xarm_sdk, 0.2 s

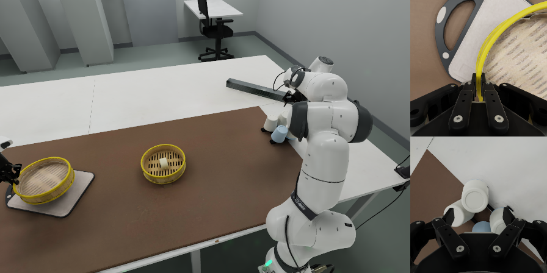R 632 -766 166, 30 1 -95, -71 -67 -23, 84. L 555 608 110, 0 -3 -100, 7 -100 3, 10. Camera -213 -11 897, 71 -21 -68, -28 -96 0
right.set_servo_cartesian([632.1, -765.8, 166.3, -166.4, -11.5, -49.4])
right.set_gripper_position(817)
left.set_servo_cartesian([554.9, 607.7, 109.6, 178.2, 0.3, 4.2])
left.set_gripper_position(95)

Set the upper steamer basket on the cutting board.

right.set_servo_cartesian([644.0, -763.3, 159.4, -165.4, -11.4, -48.8])
right.set_gripper_position(814)
left.set_servo_cartesian([553.8, 607.8, 108.7, 178.1, 0.2, 4.2])
left.set_gripper_position(0)
